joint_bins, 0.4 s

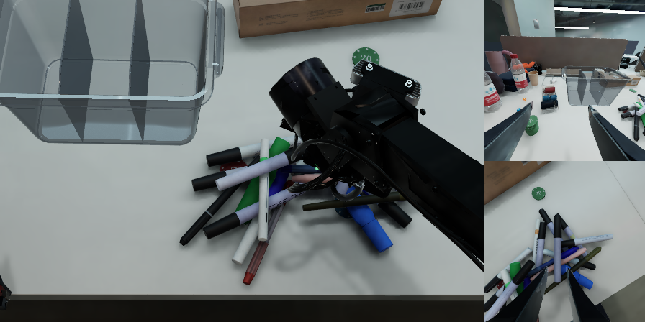R joints 34 107 82 -50 27 58, 379 -142 91, 42 -24 -88, -46 -89 2, 32. L joints -1 2 1 3 0 0, 250 300 178, 100 -1 -1, -1 -100 0, 88. Camera 0 1 847, 44 -1 -90, 2 -100 2

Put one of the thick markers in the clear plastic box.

120 142 116 158 126 120 92 128 128 128 128 128 128 255
